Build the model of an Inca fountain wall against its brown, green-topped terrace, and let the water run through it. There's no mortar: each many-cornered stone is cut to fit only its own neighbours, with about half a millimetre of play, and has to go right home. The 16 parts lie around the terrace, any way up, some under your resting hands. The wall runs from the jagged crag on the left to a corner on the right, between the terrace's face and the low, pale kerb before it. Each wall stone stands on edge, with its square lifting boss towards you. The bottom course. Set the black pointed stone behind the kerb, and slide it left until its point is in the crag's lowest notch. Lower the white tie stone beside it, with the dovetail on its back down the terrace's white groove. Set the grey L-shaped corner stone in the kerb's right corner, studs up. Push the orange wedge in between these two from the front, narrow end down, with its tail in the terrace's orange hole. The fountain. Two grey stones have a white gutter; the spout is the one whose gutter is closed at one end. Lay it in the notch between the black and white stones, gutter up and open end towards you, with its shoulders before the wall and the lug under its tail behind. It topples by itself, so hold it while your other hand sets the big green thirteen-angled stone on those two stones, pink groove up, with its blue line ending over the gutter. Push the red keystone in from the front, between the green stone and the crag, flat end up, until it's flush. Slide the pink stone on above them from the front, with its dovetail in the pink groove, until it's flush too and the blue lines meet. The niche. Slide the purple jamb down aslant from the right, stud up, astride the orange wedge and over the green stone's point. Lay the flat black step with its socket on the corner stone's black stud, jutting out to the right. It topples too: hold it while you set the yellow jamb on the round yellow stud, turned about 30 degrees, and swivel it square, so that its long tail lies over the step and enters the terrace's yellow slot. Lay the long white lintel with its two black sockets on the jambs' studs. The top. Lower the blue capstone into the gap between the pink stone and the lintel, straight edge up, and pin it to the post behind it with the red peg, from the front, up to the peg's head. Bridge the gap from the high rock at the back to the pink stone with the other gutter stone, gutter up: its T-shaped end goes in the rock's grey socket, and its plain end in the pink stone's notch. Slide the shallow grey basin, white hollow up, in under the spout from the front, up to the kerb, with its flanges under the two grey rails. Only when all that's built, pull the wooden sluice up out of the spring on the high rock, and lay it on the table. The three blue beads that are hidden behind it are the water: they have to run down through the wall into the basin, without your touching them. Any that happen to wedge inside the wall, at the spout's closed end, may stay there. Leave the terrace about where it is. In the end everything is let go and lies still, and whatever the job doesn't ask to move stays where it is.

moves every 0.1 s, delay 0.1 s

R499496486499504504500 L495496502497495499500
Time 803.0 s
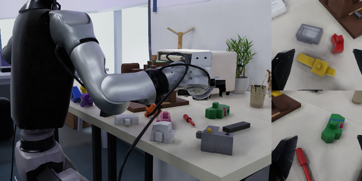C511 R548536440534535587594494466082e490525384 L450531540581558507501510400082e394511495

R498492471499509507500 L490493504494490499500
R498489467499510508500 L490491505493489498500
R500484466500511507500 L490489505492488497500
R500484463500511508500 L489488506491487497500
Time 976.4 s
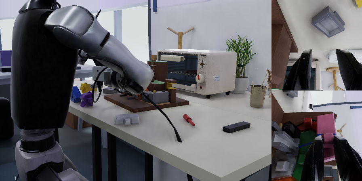C511 R488530505504505600501400505014e501521419 L468532542543587524452500588033e415488510

R492491502504497498490e497503502
R492491502504498498490
R493491503504498499490
R496493502
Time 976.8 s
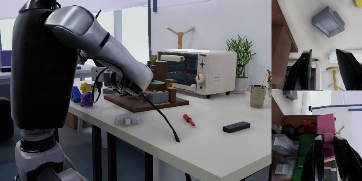C511 R486529505502503600500400503014e501521419 L468532542543587524452500588033e415488510

R498496501
R499497501
R499498500
hold
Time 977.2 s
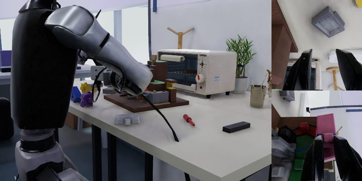C511 R486528506501502600500400502014e501522419 L468532542543587524452500588033e415488510

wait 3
R502501501
R505501502500500499490
R506502502
R506502502
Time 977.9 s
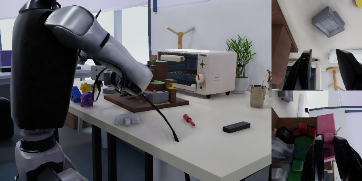C511 R486528506501501600499400501014e501521419 L468532542543587524452500588033e415488510

R506502502
R507501502
R507501502
R507501502
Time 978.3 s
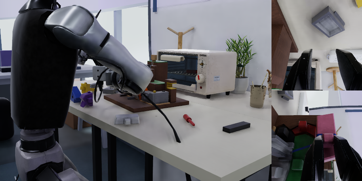C511 R487528507501501600499400501014e501521419 L468532542543587524452500588033e415488510

R507501502
R508501503
R511501504
R500500500500500500490
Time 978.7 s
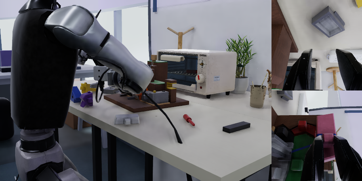C511 R487528507499500600499400500014e501521419 L468532542543587524452500588033e415488510

R500500500
hold
hold
R499502500
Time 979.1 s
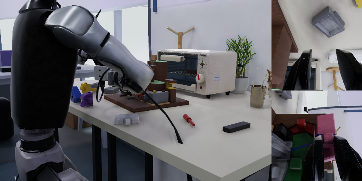C511 R488528507500500600499400500014e501521419 L468532542543587524452500588033e415488510

hold
R499502500
R500503499
R500503499
R500503499500501500490
R501502500
R502501501
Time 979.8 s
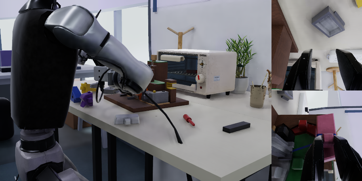C511 R488528507500500600499400500014e501521419 L468532542543587524452500588033e415488510

R503501501
R504501502
R506500502
R507500503
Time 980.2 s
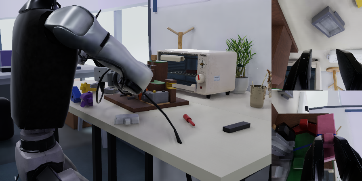C511 R488529507501500600499400500014e501521420 L468532542543587524452500588033e415488510

R508499504
R509499505
R500500500500500500490
R500500500
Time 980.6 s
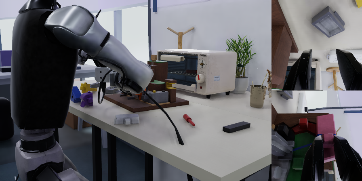C511 R489529508499499600499400499014e501521420 L468532542543587524452500588033e415488510

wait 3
R499500500
R499499500501499500490
R498499499
R497499497500499500490
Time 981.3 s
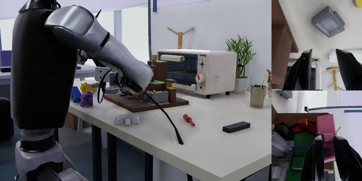C511 R489529508499499600499400499014e501521420 L468532542543587524452500588033e415488510

R499499498
hold
R502501500
R502501500
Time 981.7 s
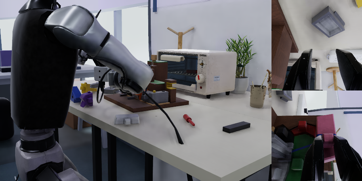C511 R488528507498499600499400499014e501521420 L468532542543587524452500588033e415488510

R502500500
R502500500
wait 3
R502500501
R503501501499500501490
R504501501
R504501502499501501490
R506501503
R500500500500500500490
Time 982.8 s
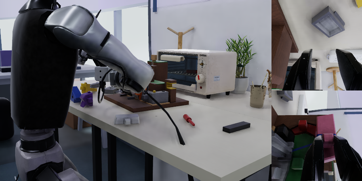C511 R488528507497499600499400499014e502520420 L468532542543587524452500588033e415488510

hold
R500500499
hold
R499498499
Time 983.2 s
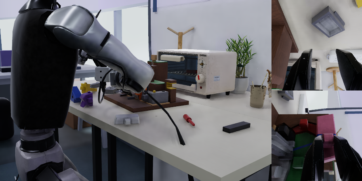C511 R488529507498500600499400500014e502520419 L468532542543587524452500588033e415488510

R499499500
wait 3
R499498500
R498497500501499500490
R496497499501500500490
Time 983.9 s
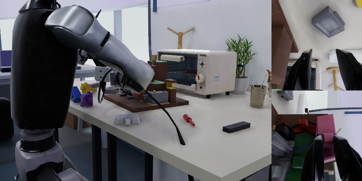C511 R488528507498500600500400500014e502520419 L468532542543587524452500588033e415488510

R495498498501502500490
R497498499
R498500500
hold
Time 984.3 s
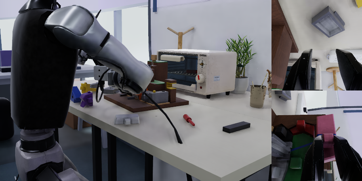C511 R488527507500499600500400499014e501521419 L468532542543587524452500588033e415488510

R498501500
R498501500
R498501500
R498501500
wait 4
R502501501
R503502501
R504502502499500500490
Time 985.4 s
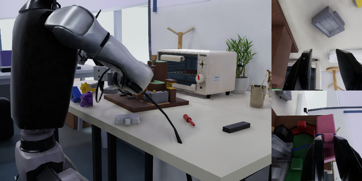C511 R487528507500499600499400499014e501521420 L468532542543587524452500588033e415488510

R503501502
R504500502
R505499502
R506499503500500501490
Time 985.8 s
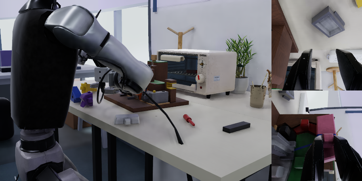C511 R488529507499500600499400500014e501521420 L468532542543587524452500588033e415488510

R508499504
R500500500500500500490
R500500500
hold
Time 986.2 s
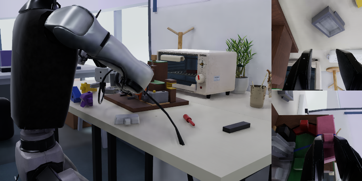C511 R488529508498499600499400499014e501521420 L468532542543587524452500588033e415488510

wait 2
R500499500500500500490
R500499500
R499497499
R497496497500499500490
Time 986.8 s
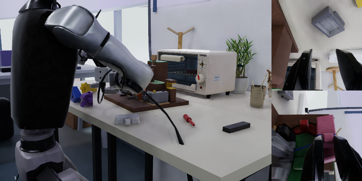C511 R488529508499500600499400500014e501521420 L468532542543587524452500588033e415488510

R498496498
R500497499
R501498501
R501498500
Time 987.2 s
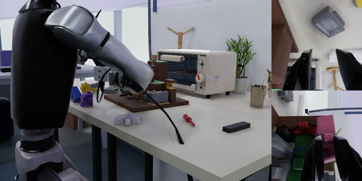C511 R487528507498500600499400500014e502520419 L468532542543587524452500588033e415488510

R502499500
R501499500
R501498500
R502498500
R501498500
R501499501
hold
R502499501
R503499502
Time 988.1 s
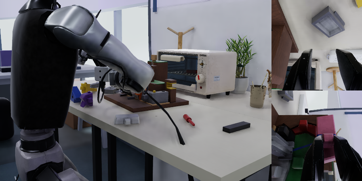C511 R488528507498500600499400500014e502520419 L468532542543587524452500588033e415488510

R504499502500499501490
R505500502
R505500502
R506500503
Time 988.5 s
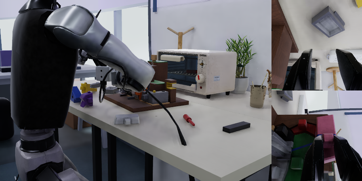C511 R489528508496500600500400500014e502520420 L468532542543587524452500588033e415488510

R507500503
R507500503
R506499503
R506499503
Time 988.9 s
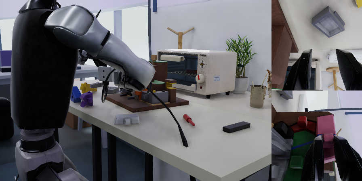C511 R490529508496500600500400500014e502519420 L468532542543587524452500588033e415488510

R506499503
R506499503
R506499504
R506499504
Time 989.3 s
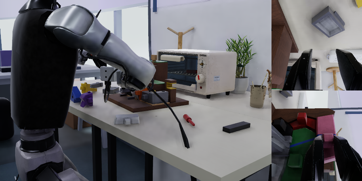C511 R492529509496500600499400500014e503518420 L468532542543587524452500588033e415488510

R506499503500501500490
R505499502
R505499502500502500490
R506499502
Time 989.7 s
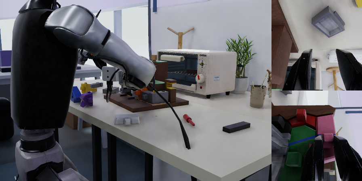C511 R494529510496500600499400500014e503518421 L468532542543587524452500588033e415488510

R506499502
R507500501500502500490
R506499501
R506499501
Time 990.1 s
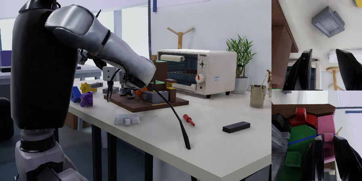C511 R494529510496500600499400500014e503518421 L468532542543587524452500588033e415488510

R506499501
R505499501
R505499501
R505499501
R505499501
R505499501
R505499501
R505499501
R505499500
R504499500
R504499500
R503499500
R503499500
